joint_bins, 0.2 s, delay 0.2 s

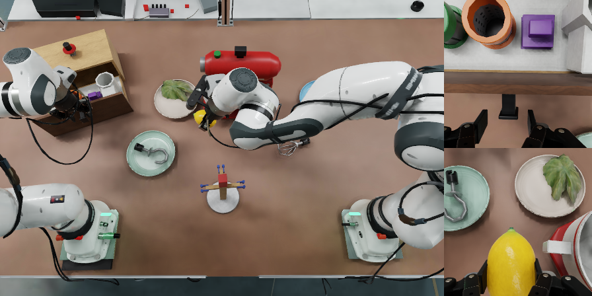R joints 44 23 16 -114 -10 157 3, 347 86 176, 18 33 -93, 90 -44 2, 57. L joints 5 -15 1 -159 3 144 -17, 377 576 140, 0 2 -100, 35 -94 -2, 55. Camera -106 22 1058, 36 1 -93, 0 -100 -1

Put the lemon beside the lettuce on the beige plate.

136 160 119 171 122 123 131 48 129 128 127 128 128 128 128 157
